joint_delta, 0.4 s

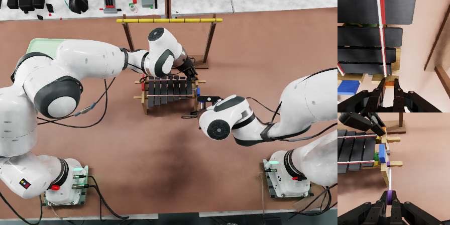R joints 33 0 31 -150 -62 148 122, 255 -139 127, 51 -2 -86, -5 -100 -1, 12. L joints -40 39 -15 -95 -23 154 -121, 441 -120 145, -1 -50 -87, 100 -2 -1, 21. Camera -90 16 1039, 36 1 -93, -3 -100 -2

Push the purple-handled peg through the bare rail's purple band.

R494524494515492508491488 L500500500500500501500480
